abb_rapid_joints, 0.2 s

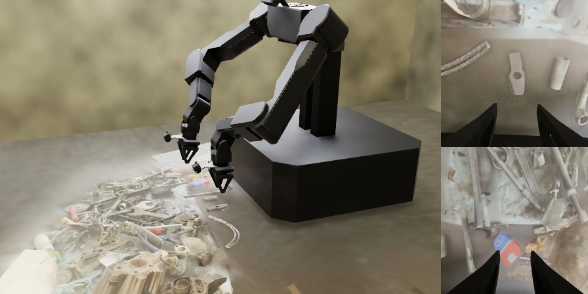R joints -47 34 96 -90 -99 -56 26, 369 -181 116, 17 0 -98, 0 -100 0, 37. L joints 42 -16 -95 84 101 68 -30, 309 66 88, 1 1 -100, -1 -100 -1, 47. Camera 891 1694 876, -32 -88 -34, -94 34 0
T_ROB_R: MoveAbsJ [-46.7,33.7,95.8,-90.5,-99.3,-56.5,26.0], vmax, fine, tool0;
T_ROB_R: g_MoveTo 37.0;
T_ROB_L: MoveAbsJ [41.9,-16.2,-95.1,84.3,101.0,67.6,-29.6], vmax, fine, tool0;
T_ROB_L: g_MoveTo 46.9;

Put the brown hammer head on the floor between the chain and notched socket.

T_ROB_R: g_MoveTo 38.0;
T_ROB_L: MoveAbsJ [44.9,-17.3,-94.7,86.8,102.3,68.6,-31.9], vmax, fine, tool0;
T_ROB_L: g_MoveTo 48.5;
